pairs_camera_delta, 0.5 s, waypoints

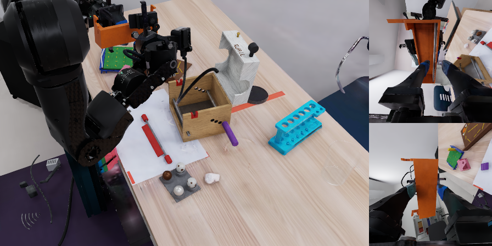R -111 -215 876, -34 -47 82, 3 86 50, 47. L -143 -208 898, 56 57 -60, -8 76 65, 27. Camera 771, 0 -69 -73

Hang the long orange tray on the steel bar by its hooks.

R: position x=+0 y=+1 z=+1 rotation rx=-0.2 ry=+0.2 rz=-0.1 grip=-44 | L: position x=+1 y=+2 z=-2 rotation rx=-0.7 ry=+0.0 rz=+0.0 grip=-27
